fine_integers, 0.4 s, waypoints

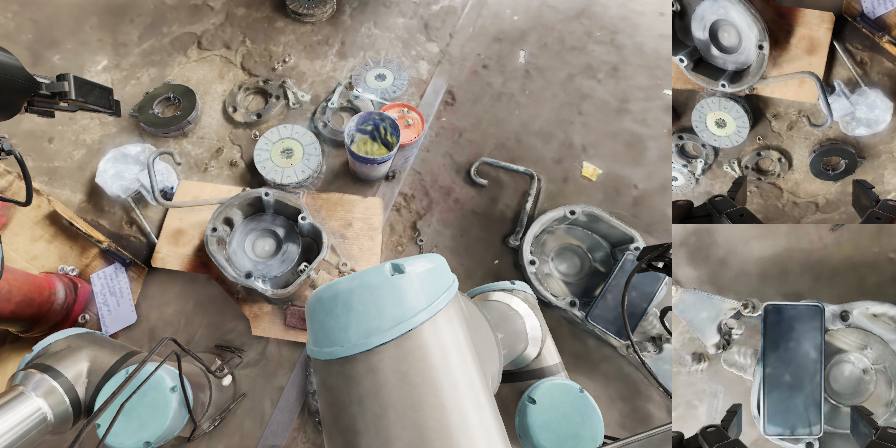R 212 -542 167, 11 -15 -98, 59 80 -6, 87. L 377 364 397, 48 0 -88, -2 100 -1, 88. Camera 78 5 744, 37 4 -93, 3 -100 -3
21214,-54184,16722,9228,28357,-1677,8702,37692,36395,39656,-263,26410,-55,8759

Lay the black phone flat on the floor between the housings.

20329,-53962,9593,9217,28458,-2372,8759,37693,36394,39660,-263,26409,-55,8760
